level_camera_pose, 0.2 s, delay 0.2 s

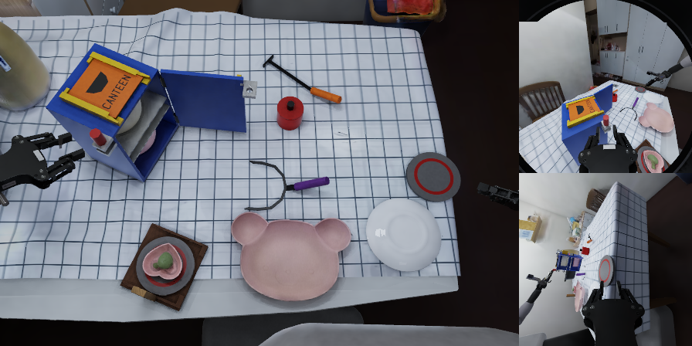R 464 822 290, -77 37 52, 47 88 8, 30. L -300 604 284, 72 37 59, 63 0 -78, 32. Camera 856, 0 93 37, 100 0 0
R616705323423537552547588508030 L425651321572537559563500422032

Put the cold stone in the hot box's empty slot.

R612711320433514573518598497029 L425651321572537558563500422034
